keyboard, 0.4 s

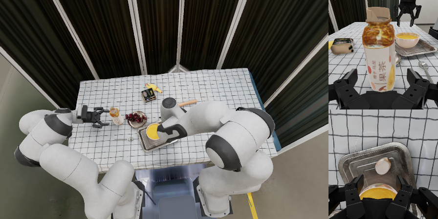R 7 1072 445, -1 100 2, 7 2 -100, 58. L -391 1081 528, 96 28 10, 10 1 -99, 85. Camera 1167, -2 88 48, 100 2 0

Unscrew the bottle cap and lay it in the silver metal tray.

R> a1 r16 x1 L> a14 r18 s1
